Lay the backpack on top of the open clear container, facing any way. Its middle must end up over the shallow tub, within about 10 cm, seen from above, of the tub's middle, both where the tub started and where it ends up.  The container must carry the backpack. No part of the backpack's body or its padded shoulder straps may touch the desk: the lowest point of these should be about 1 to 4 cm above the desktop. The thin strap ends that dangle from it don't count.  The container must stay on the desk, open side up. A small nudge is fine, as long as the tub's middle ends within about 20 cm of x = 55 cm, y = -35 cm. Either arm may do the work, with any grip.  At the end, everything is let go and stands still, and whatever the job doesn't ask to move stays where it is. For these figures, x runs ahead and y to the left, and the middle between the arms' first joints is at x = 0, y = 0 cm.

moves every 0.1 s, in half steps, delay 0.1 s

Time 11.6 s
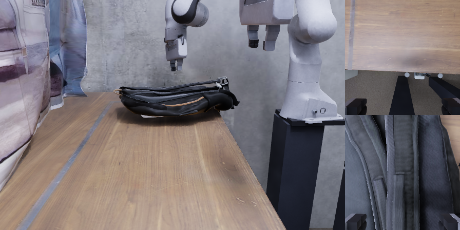C516 R504542564501598482475517595078e593423538 L543509404501600500495500600078e658423408

hold
hold
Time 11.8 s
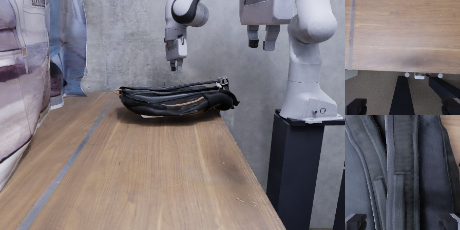C516 R504542564501598482475517595078e593423538 L543509404501600500495500600078e658423408

hold
hold
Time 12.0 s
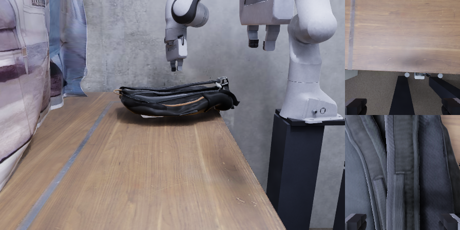C516 R504543564501598482475517595078e593423538 L543509404501600500495500600078e658423408

hold
hold
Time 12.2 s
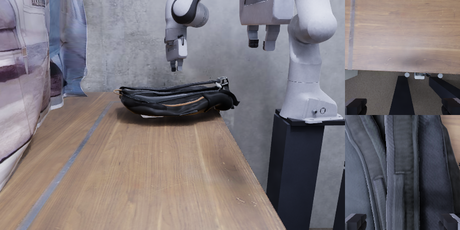C516 R504543564501598482475517595078e593423538 L543509404501600500495500600078e658423408

hold
hold
